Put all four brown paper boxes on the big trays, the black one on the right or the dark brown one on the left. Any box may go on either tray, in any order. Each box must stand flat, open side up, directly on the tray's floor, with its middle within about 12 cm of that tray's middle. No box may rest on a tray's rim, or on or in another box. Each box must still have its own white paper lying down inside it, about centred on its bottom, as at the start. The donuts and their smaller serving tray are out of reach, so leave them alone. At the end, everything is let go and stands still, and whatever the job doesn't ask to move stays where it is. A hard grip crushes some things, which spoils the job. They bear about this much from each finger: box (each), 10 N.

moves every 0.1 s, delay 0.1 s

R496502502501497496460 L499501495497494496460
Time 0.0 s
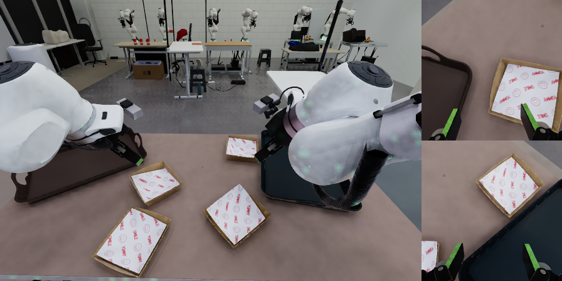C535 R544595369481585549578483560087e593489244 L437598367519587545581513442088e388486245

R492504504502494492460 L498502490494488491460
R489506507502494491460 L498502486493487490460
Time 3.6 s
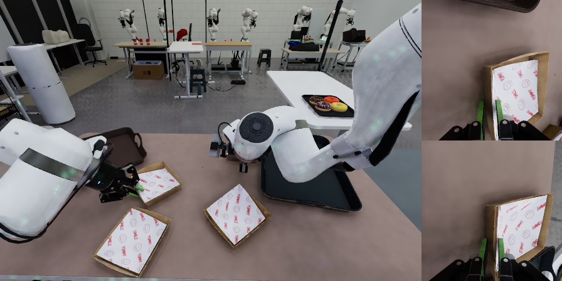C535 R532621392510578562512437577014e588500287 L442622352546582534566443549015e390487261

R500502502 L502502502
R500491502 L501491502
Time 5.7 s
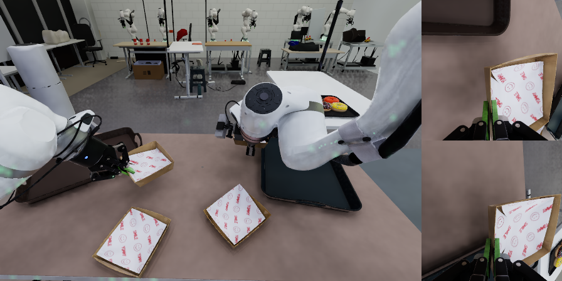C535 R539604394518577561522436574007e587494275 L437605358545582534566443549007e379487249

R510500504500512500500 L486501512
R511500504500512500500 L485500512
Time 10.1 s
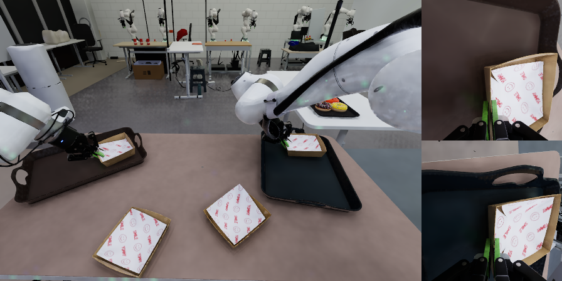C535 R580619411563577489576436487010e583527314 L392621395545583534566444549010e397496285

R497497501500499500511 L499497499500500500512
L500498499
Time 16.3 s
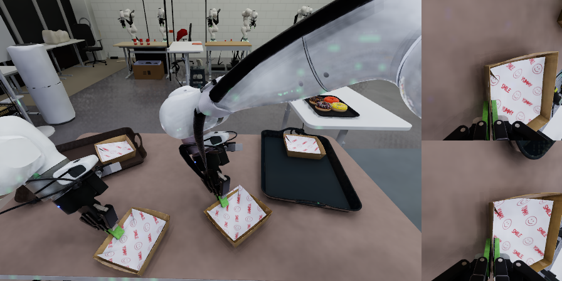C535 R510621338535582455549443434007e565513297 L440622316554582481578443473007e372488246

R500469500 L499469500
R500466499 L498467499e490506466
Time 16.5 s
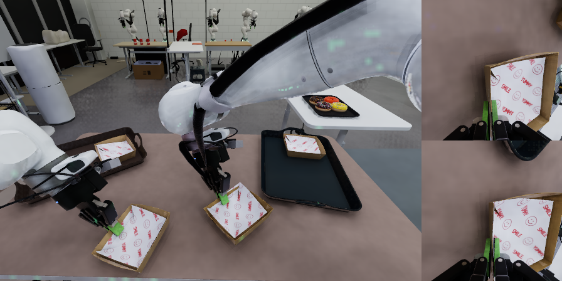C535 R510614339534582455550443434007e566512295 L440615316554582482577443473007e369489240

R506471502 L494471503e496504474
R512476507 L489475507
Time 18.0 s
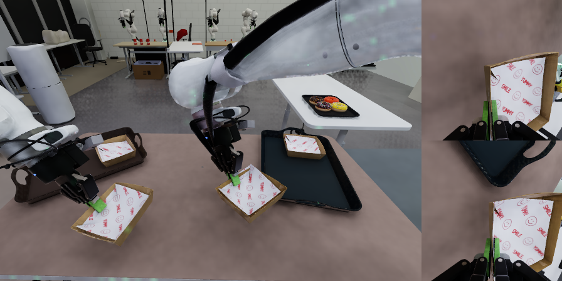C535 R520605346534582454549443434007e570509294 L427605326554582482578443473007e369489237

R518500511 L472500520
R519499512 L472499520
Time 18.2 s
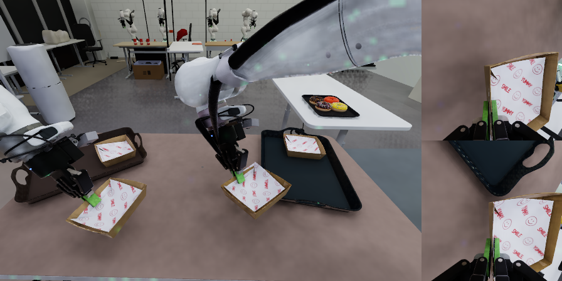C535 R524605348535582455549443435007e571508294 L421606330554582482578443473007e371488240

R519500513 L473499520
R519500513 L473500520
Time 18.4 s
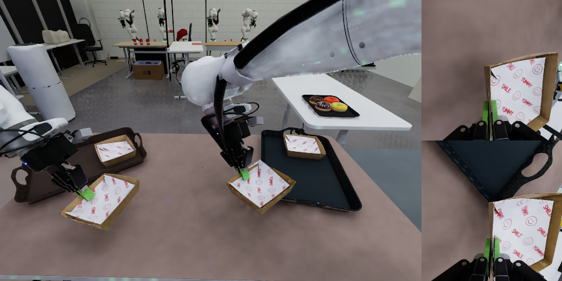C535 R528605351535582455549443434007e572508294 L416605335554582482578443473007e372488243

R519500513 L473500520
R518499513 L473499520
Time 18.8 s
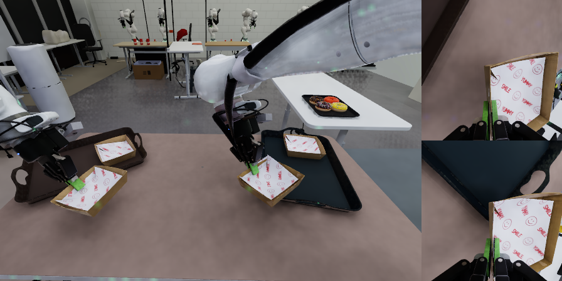C535 R536605356535582455550443434007e574508295 L404605343553583482578444473007e376487252

R519500513 L474500520
R519500513 L474499520
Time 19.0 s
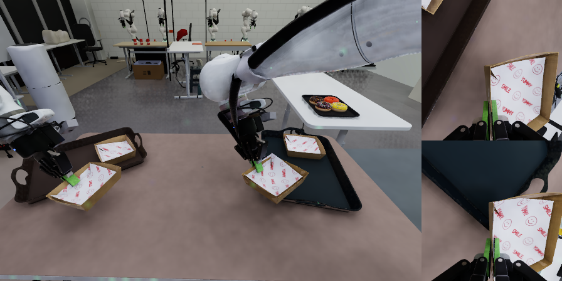C535 R539605358535582455549443434007e575509296 L400606346553583482578444473007e377487256

R518500513 L474499521
R518500513 L474499521
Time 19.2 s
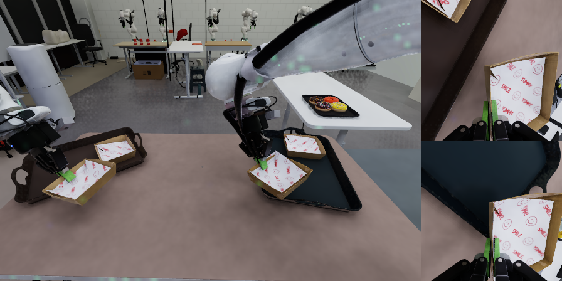C535 R544605362535582455549443434007e576509297 L392606352553583482578444473007e380488263

R518500514 L474499521
R518500513 L474499520
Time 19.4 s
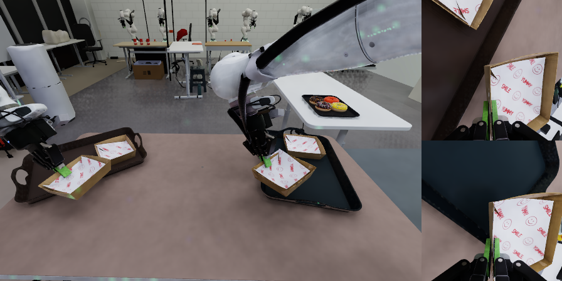C535 R548605365534582455550443434007e577509298 L387606356553583482578444473007e383489269

R518499512 L474499520
R518499512 L474499521
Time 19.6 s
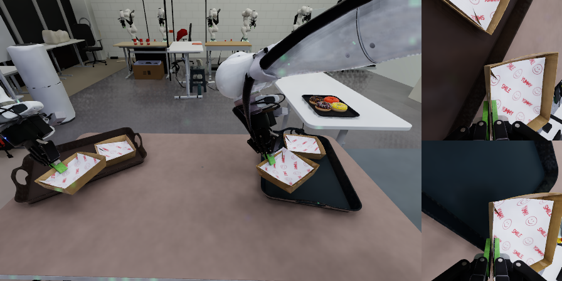C535 R551605367534582455550443434007e578510298 L382606359553583482578444473007e385490273

R519499513 L473499522
R519501513 L473499521
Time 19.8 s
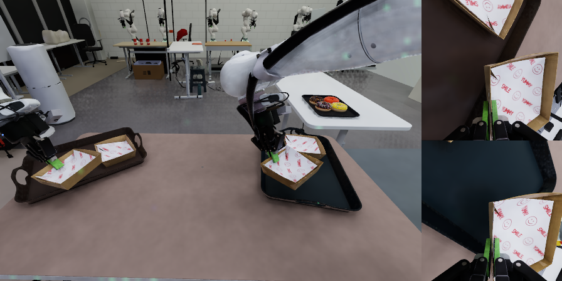C535 R556605370534582455550443434007e579510299 L375606365553583482578444473007e388493281

R518502513 L474499521
R517504512 L474499521
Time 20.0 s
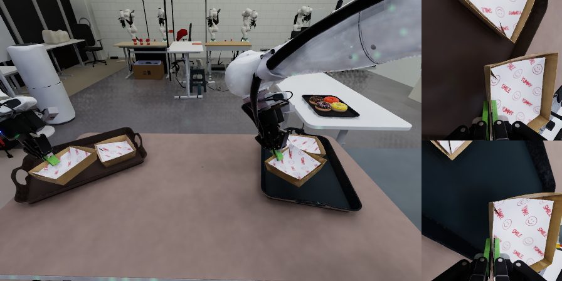C535 R560605373535582455550443434007e580511301 L369606369553583482578444473007e389497288

R517505513 L474500521
R515511511 L474502521
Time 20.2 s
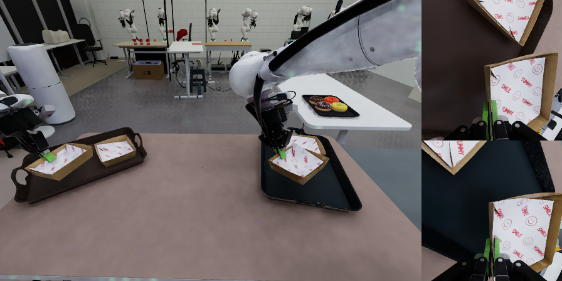C535 R563606376535582455549443434007e580513302 L364606373553583482578444473007e388500294

R512516509 L475503521
R505520504 L478510519
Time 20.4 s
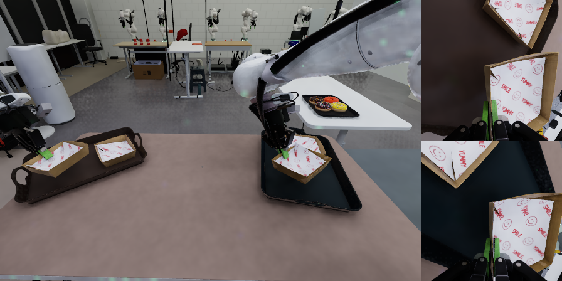C535 R566609378534582454549443434007e581514304 L358607377553583482578444473007e387504299

R501521501 L481518517
R500519500 L490526510
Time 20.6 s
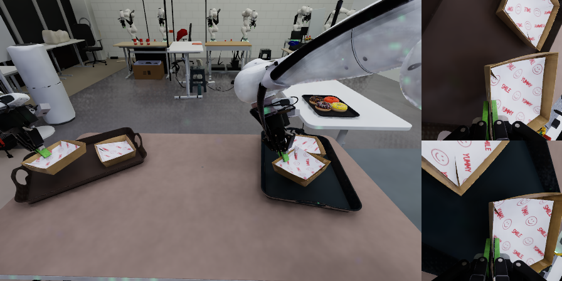C535 R566614378534582454550443435007e581515305 L354610380553583481578444473007e386509304

R500517500 L498529504
R500512500 L502522501
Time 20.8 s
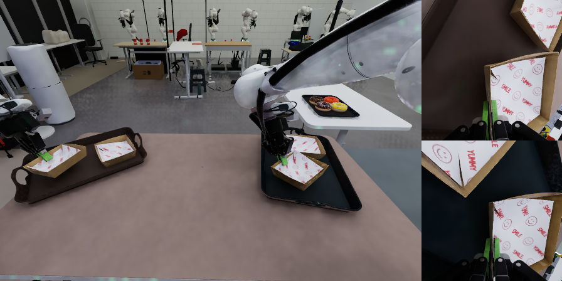C535 R566618378534582454550443435007e581516306 L353617381553582481578443474007e385512307

R500509500 L501517501
R499502501500500500514 L498505501501500499515
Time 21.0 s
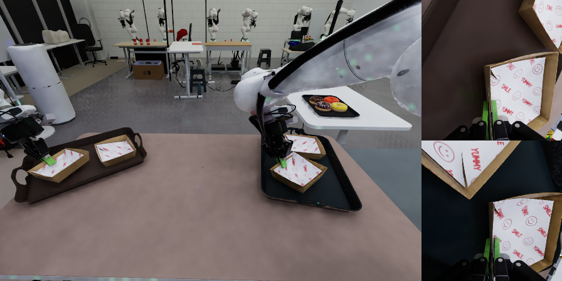C535 R566619378534582455550443435007e581517306 L353620381553582481578443473007e385513309

R498498502500500500514 L497499502501500499515
R498496502500500500512 L499496502500500500512
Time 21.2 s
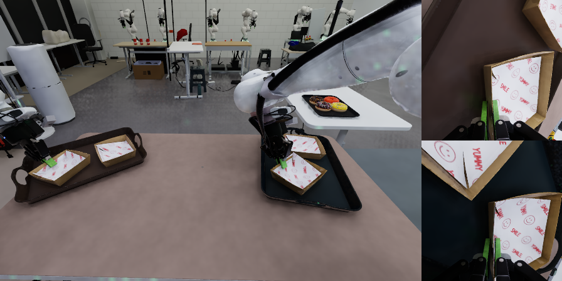C535 R566620378534582455550443435014e581517306 L353621381553582481578443473014e385514309

L501498501
R496490505 L494489502e492498497
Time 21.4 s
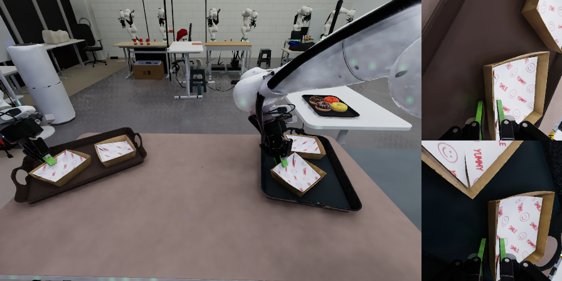C535 R566619379534582455550443434021e580517306 L352620382553582481578443473022e384514309

R491479511 L485478504e487498497
R490469512 L484467505
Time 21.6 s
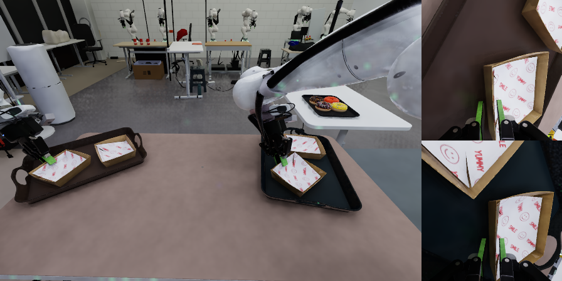C535 R564615381534582455550443434021e580518307 L349616383553583481578444473022e382513308

R491469509 L489467504
R495469507500500500540 L495468503500500499540
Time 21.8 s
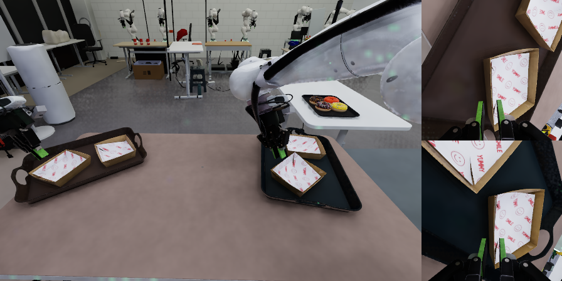C535 R563608383535582455550443434021e579519307 L347609384553583481578444473022e380512307

R495468506500500500540 L494466502500500499540
R496467504499500500540 L493465500500500499540
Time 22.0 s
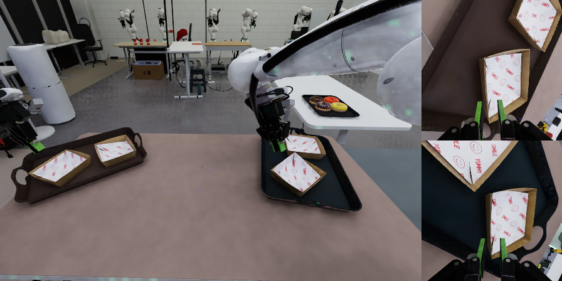C535 R562603384535583455550444434029e578519307 L346604384554582482578443473029e380512306

R496468504499500500540 L494467501500501500540
R497483503499501500540 L498482501500501500540
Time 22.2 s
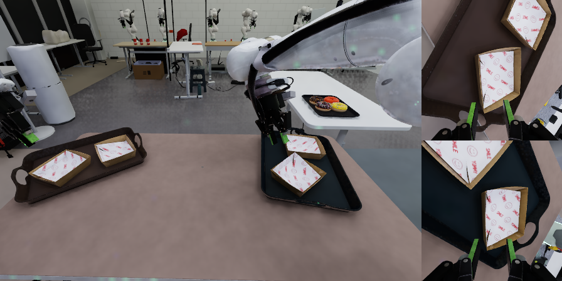C535 R561594385535582455550443434052e577520308 L344594385554582482578443473051e378510305

R498496501499500500535 L500495500499500500537
R500504499499500500525 L501503500499500499529
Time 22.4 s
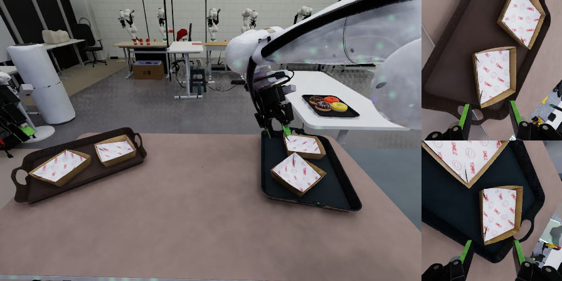C535 R561593385535582454549443434071e577520308 L344593385553582481578443473067e378510305

R500501500500500500516 L500502500500500499520
R500498500501500500507 L500499500501500499512
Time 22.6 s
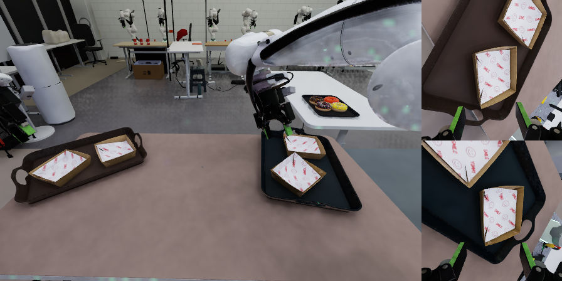C535 R561593386535582454549443435087e576521308 L344594385553582481578443474085e378511305

hold
hold
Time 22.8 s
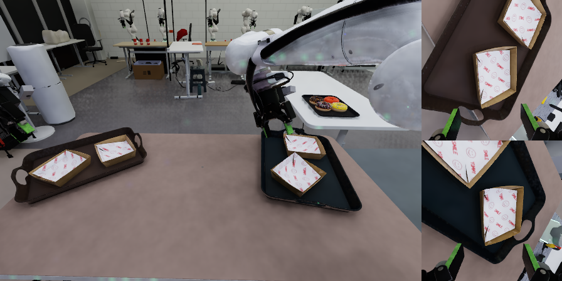C535 R561593386535582455550443434087e576520308 L344593385554582481578443473088e378511305

hold
hold
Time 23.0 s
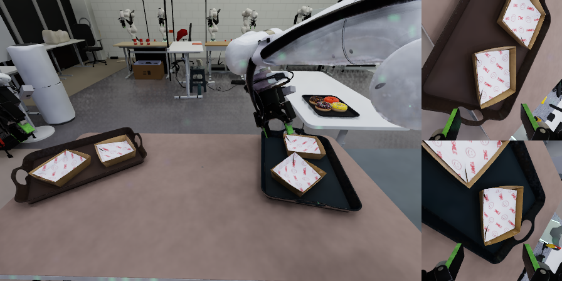C535 R561593386535582455549443434087e577520308 L344593385554582481578443473088e378510305

hold
hold
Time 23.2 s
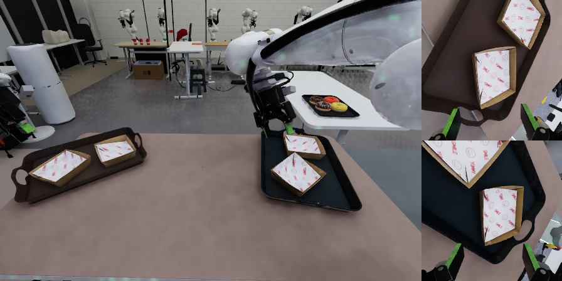C535 R561593386535582455549443434087e577520308 L344593385554582481578443473088e378510305

hold
hold
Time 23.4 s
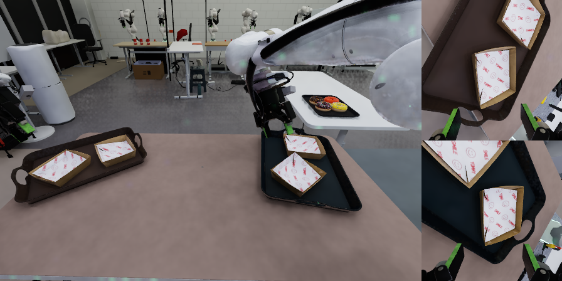C535 R561593386535582455549443434087e577520308 L344593385554582482577443473088e378510305

hold
hold
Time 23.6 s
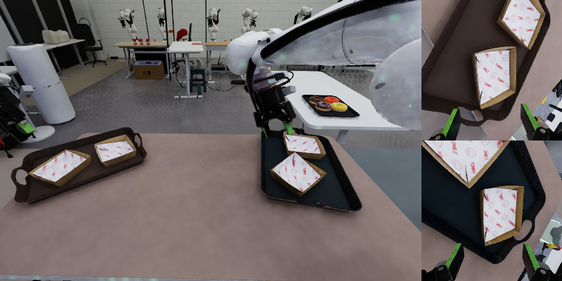C535 R561593386535582455549443434087e577520308 L344593384554582482577443473088e378510305

hold
hold
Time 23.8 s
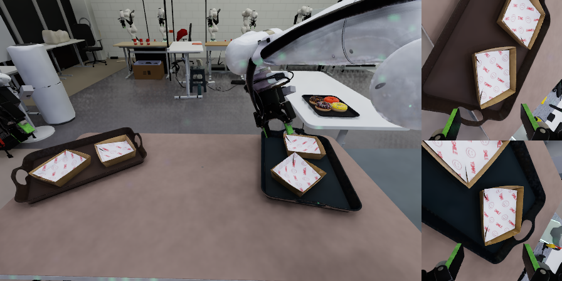C535 R561593386535582455549443434087e577520308 L344593384554582482577443473088e378510305

hold
hold
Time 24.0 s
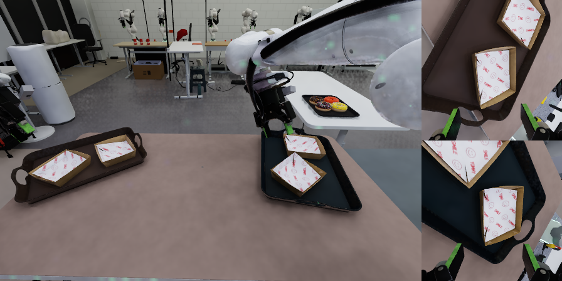C535 R561593386535582455549443434087e577520308 L344593384554582482578443473088e378510305

hold
hold
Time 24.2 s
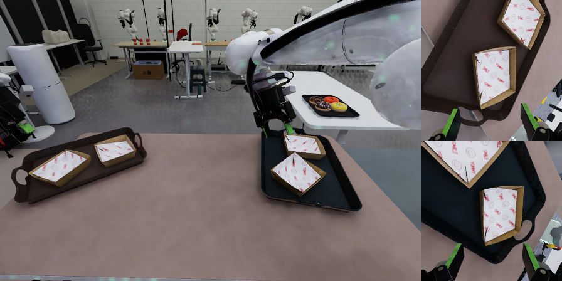C535 R561593386535582455549443434087e577520308 L344593384554582482578443473088e378510305

done
